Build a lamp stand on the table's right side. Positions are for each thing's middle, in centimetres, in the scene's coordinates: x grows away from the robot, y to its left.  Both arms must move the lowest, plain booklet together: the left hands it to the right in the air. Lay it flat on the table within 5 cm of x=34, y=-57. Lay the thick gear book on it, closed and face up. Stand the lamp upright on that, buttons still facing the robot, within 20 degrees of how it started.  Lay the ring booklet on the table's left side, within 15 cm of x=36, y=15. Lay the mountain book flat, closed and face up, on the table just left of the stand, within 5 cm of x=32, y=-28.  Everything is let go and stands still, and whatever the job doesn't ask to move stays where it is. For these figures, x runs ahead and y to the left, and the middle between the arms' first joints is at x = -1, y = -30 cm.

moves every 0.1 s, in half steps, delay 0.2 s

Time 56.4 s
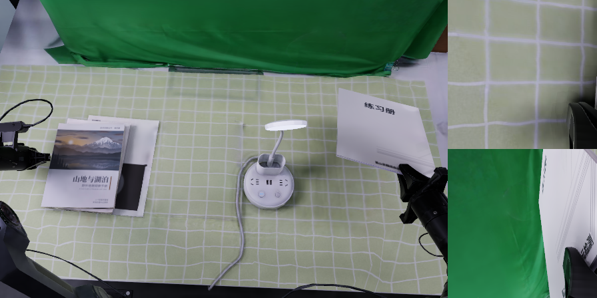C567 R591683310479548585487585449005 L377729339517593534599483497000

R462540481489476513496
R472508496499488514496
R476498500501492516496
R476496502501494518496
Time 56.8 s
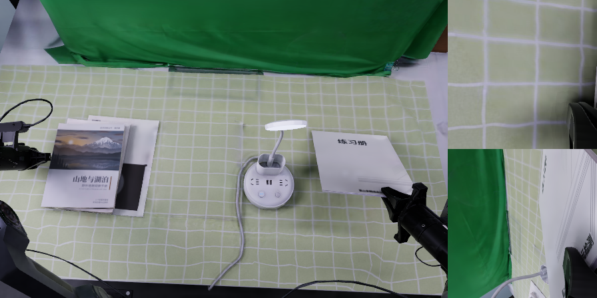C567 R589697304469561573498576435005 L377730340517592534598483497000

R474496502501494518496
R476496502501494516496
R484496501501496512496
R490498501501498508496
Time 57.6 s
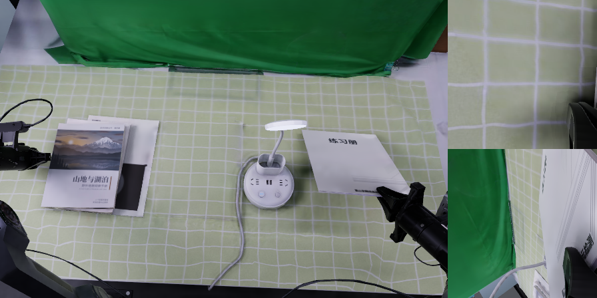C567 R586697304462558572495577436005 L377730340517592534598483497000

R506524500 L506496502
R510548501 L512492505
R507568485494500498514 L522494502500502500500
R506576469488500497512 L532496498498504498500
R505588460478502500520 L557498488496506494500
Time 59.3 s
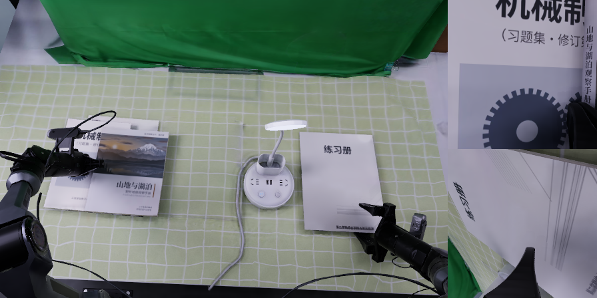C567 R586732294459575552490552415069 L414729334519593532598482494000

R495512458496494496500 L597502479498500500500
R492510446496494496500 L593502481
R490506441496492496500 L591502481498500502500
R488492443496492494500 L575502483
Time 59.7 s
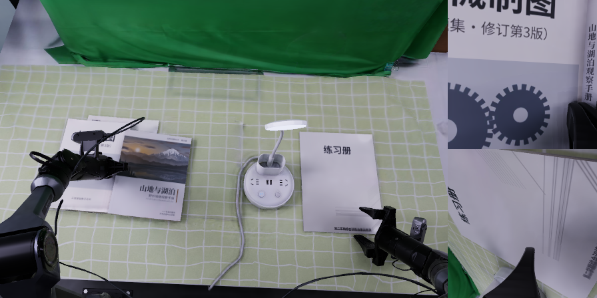C567 R586734291460576551488551415070 L429730332519593532598482495000

R486480449496492496500 L557498488
R489450463496492496500 L528494500
R490426473494494498500 L510492503506498504500
R442442496496490498500 L465472509506500504514
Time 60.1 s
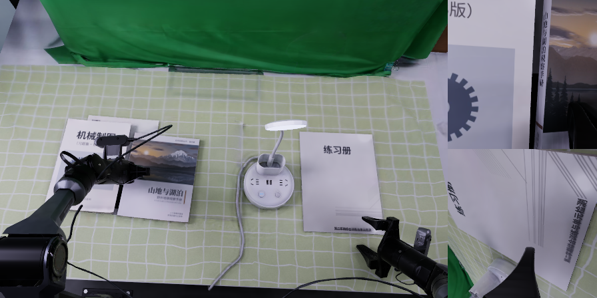C567 R586730285460576551490552415070 L441731329519594529598481495000

R395472518498488496500 L427452513504500502506
R360494528500484496500 L399452513504502500516
R356502531504488496500 L391460512504504500514
R360498532506492496505 L390474508504506500531
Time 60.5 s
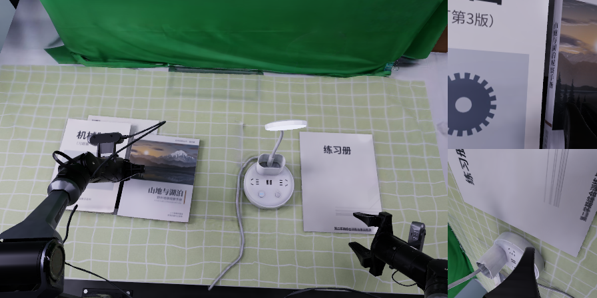C567 R573720286456576548495552415070 L435727330518593530598482497009

R362494532510494495505 L392480508504504498523
R362492530512496495505 L394488508502504496534
R362488532514496495500 L394492506500506496524
R360486530516498495500 L394492506502506496534
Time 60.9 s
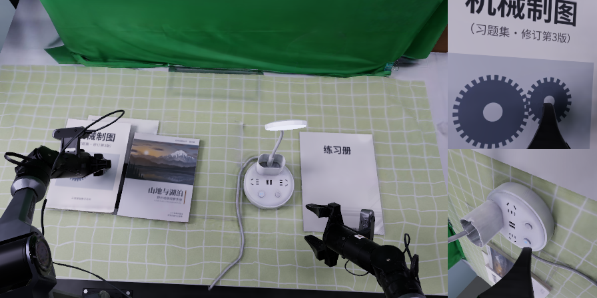C567 R547719291451574546503554416075 L416723332519593532598481496048

R356488529518498495500 L394492506502506496524
R353488525522498496500 L416504504502504496520
R351488521524498496500 L438518503500504498510
R349490517526500498500 L470536500500502498505
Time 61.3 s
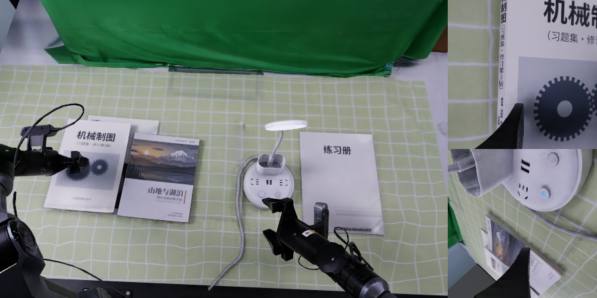C567 R521718294449572548506559419076 L397723333522592533598479495090

R349492517530498498500 L490546501
R349496515530500500500 L500538502
R347496513530498502500 L504528502
R344496509532498504500 L518516497500502498500
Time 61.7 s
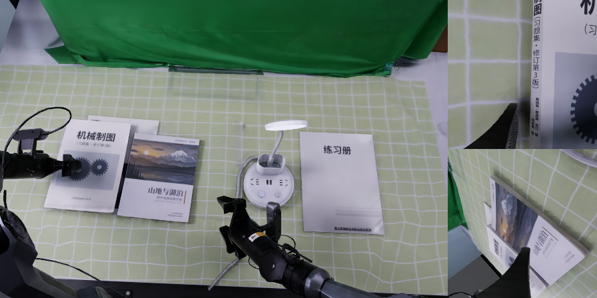C567 R495718296448566554507566425076 L392728333524592532597477494097

R342496507532498506500 L533508492498504494500
R342500505533498508500 L559506484493508490500
R344504503535498510500 L577502478491508487500
R348516505535496510500 L588500476491506489500
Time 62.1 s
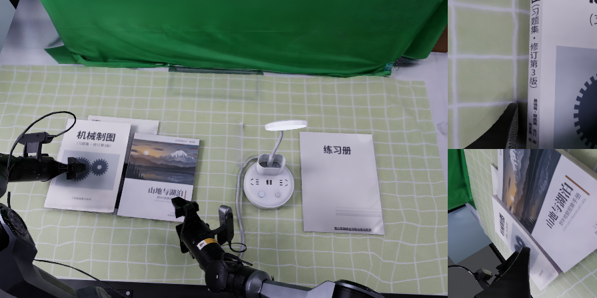C567 R467720297446557561506576435077 L395731332526592531597475493097

R350524507537496509500 L604502470489506485500
R402512505529496506500 L610502470487506485500
R452498503520498501500 L612502470487506485500
R486484501516498499500 L608502470483506487500
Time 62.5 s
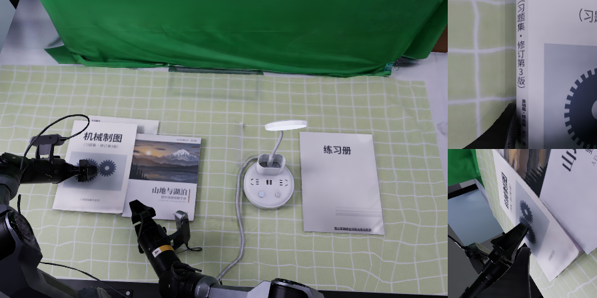C567 R442727298442546567502583445077 L403732330526592529596475493098

R494478504514498499500 L604502470481504489500
R498482504512500499500 L592504471481504491500
R496482502512500499500 L582506470481506491500
R496484502512498499500 L568506469485508489500
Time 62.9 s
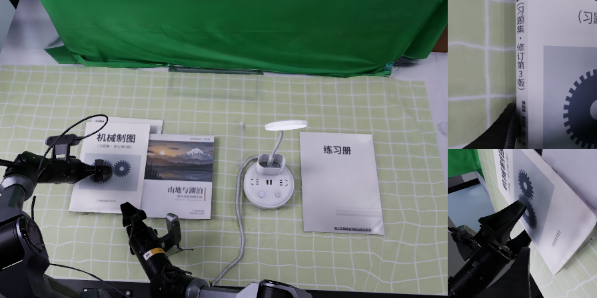C567 R438728298441544568502585447077 L412731330526593527597475495098

R498490502508498499500 L558506470485508489500
R498496498 L506500494500502498500
L461494517513496507500
R500504498 L465494515511496507500
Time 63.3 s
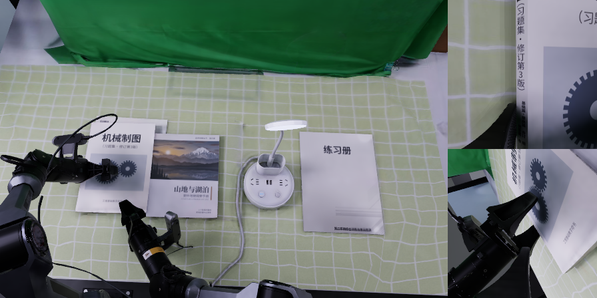C567 R438725300441540570503588452077 L416731330524593526597476496098

R500504498 L473494512508498505500
L486496507
L492496507
L494496506
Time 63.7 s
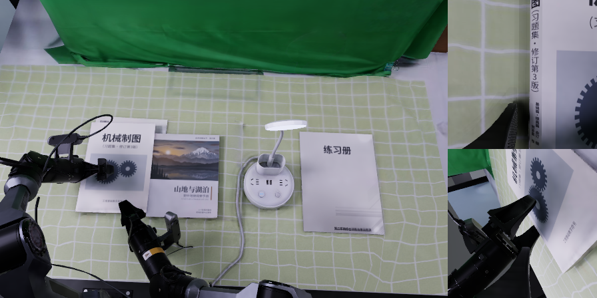C567 R438726299441540570503588452077 L413731331523593529597477496098

L494496506
L494496506
L496498504
hold
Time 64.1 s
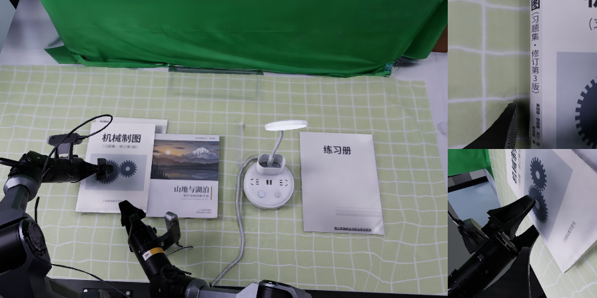C567 R438726299441540570502588452077 L412731331523593530597477496098

hold
hold
hold
L509498509
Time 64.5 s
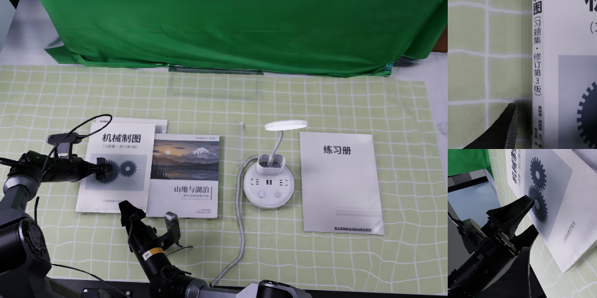C567 R438726299441540570502588452077 L412730331522593531597478496098

L517498519496502500500
L556502496485508491500
L596508465473516482500
L585508460475514484500
L570508465479510489500
R500504502 L556498474485510491500
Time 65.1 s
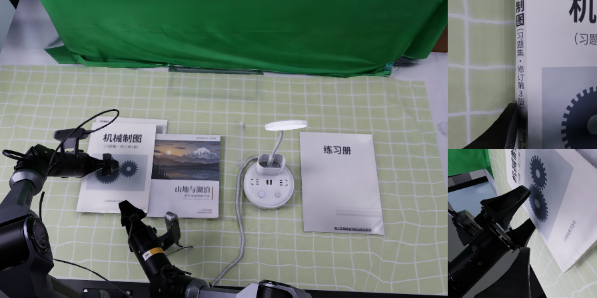C567 R438726299441540570503588452077 L416730333524593528597477495098

R498508506500496502500 L547490481489510493500
R497510508 L541474483492508495500
R496512506 L537460487494508494500
R499512508 L539444489494508496500
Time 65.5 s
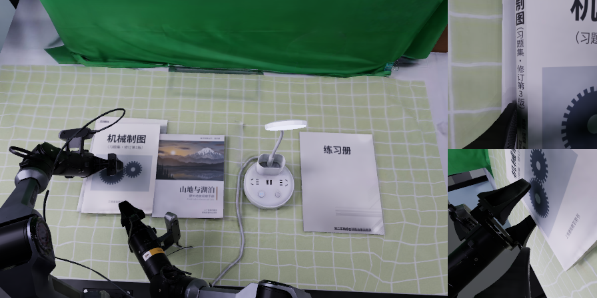C567 R437726299440540570502588452077 L419730333524594525597476496098

R499510510 L539432491496508496500
R497504512 L543428491496506496500
R493500515 L547428491496506496500
R480496530 L547436489496506496500
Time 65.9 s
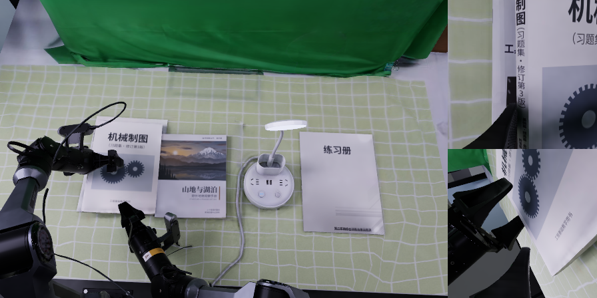C567 R437728299440539569503588453077 L421723333524594523597476496098

R469496544 L547444489496506496500
R464496555 L543456489496506496500
R464498557 L543466487496506494500
R469498548 L539476487496506494500
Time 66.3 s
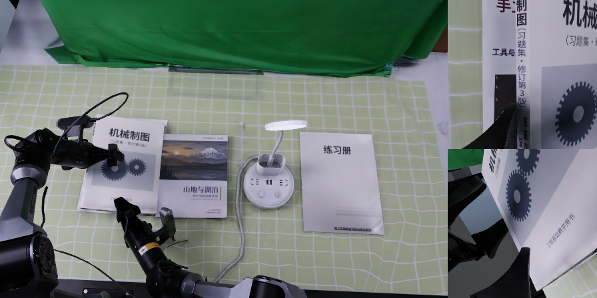C567 R433728303439539569503588453077 L424715333523595523597478496098

R475498540 L537484487496506494500
R484498525 L527510488496506494500
R491498515 L521534486495506492500
R496498506 L517554487495506492500
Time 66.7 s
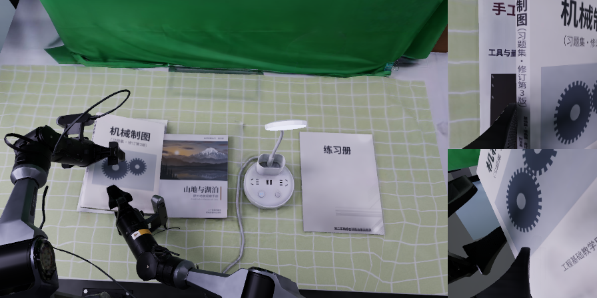C567 R428728310440539569503588453077 L424712333522595523597478496098

R498498504 L515566485493506492500
R500492504 L505560492498504494500
R500482506500500504500 L498552498500500496500
R500478506 L458530505508496499500
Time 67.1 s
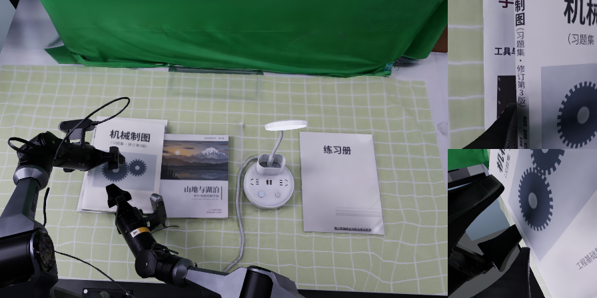C567 R428729311440540569504588452077 L423720333523595523597478495098

R501474508502502504500 L419512512516494503500
R503462508504502504489 L387476512516494503500
R505448508504502504489 L376448509514496501500
R505438510504502506480 L380438507508500499500
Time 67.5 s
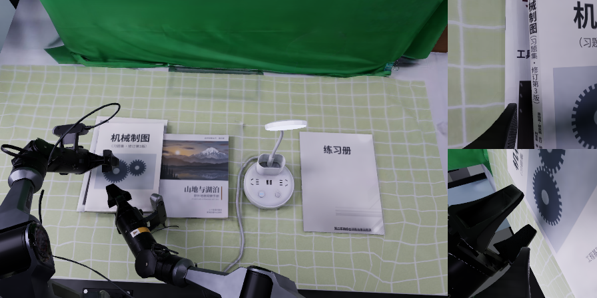C567 R428729311440540569504588452074 L415724334523593528597477496098

R503424512506502506485 L390446500
R501414514507502508479 L433472495496504496500
R499410516507502508485 L473492490494504498500
R499408518507502508479 L501504490494504498500
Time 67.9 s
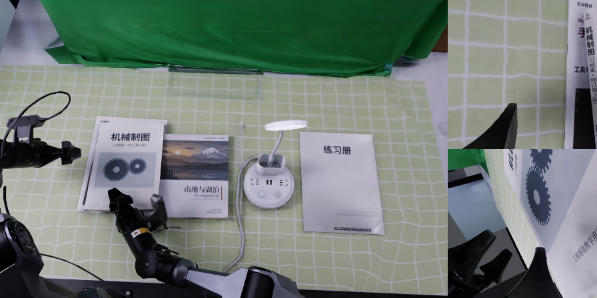C567 R429729310440542568505587451050 L393715337521591536598479498098

R499406520507502508485 L507506491494504498500
R500402526507502510468 L507504491496504498500
R500400528507502510474 L508504493496504498500
R500420524507500510479 L506504496
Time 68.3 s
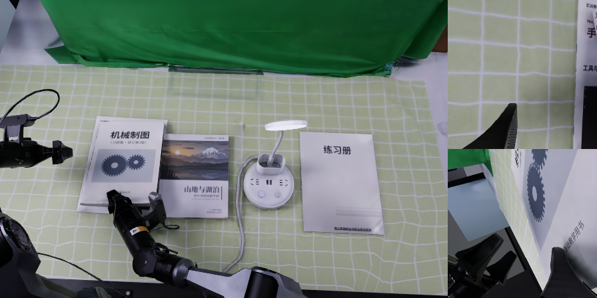C567 R429723310441542569506587451024 L391714336521591535598478498098

R499450514502500506481 L504502496
R508430503502500506482
R516398497505498508482
R550360504510500505490
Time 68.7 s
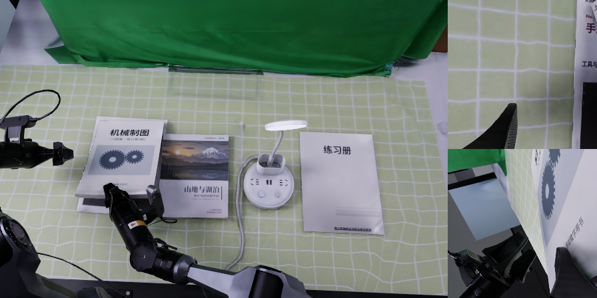C567 R429716313441540570504588453019 L391714336522592533597478497098

R579330510518500503490
R593314517526498500490
R604292529536498499490
R609272538542498501490
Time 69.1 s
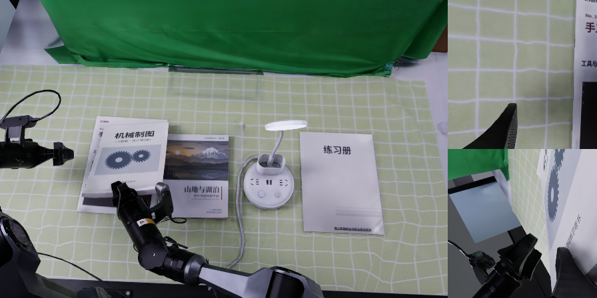C567 R437708312442543569506587450017 L391714335522592533597478497098

R611266536546498503490
R611274532548498501490
R612284526548496501490
R618296522546496499490
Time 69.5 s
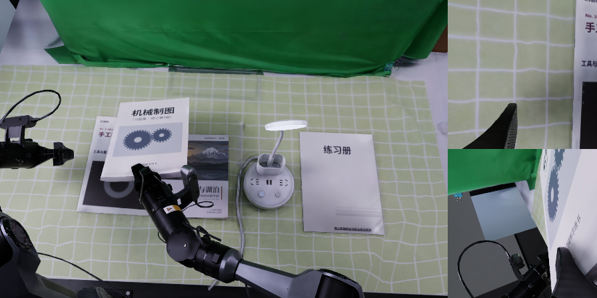C567 R454687317443537573507591459017 L391714335522592533597478497098

R624302517544498501490
R631310515544500501490
R639316510542502501490
R649330507540502503490
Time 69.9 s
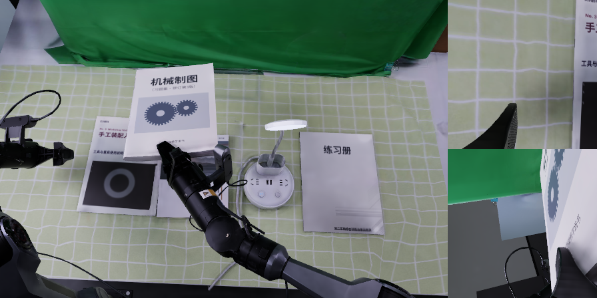C567 R471667322442528576508595471017 L391714335522592533597478496098

R655340503538504503490
R660358498534506506490
R662372494532508504490
R664390492528512504490
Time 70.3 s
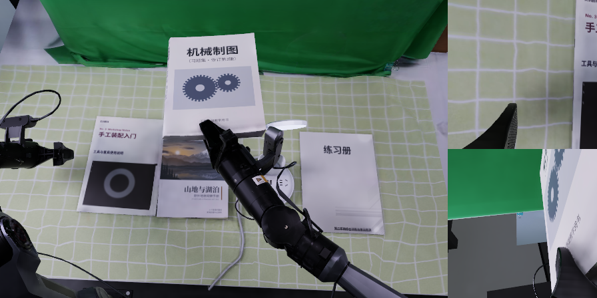C567 R493652325443519580504598479017 L391714335522592533597478496098

R666400490524514504490
R666416488521518507490
R663424484519518507490
R659438480515520507490
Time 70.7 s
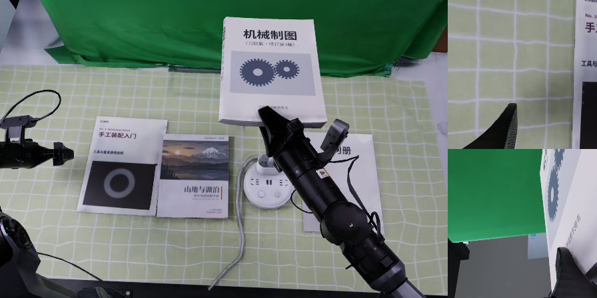C567 R520645328450515585499598482017 L391714335522592533597478496098

R657448477513520507490
R646468469506518506490
R640486468502516504490
R622514463494510502490
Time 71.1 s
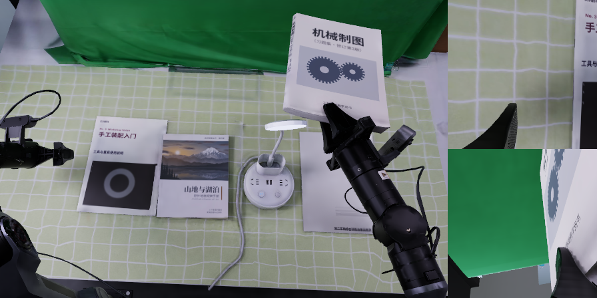C567 R548646329462515591489597480017 L391714335522592533597478496098

R607536460490504499490
R575562454482490497490
R549580452478480496490
R518594451476468496490
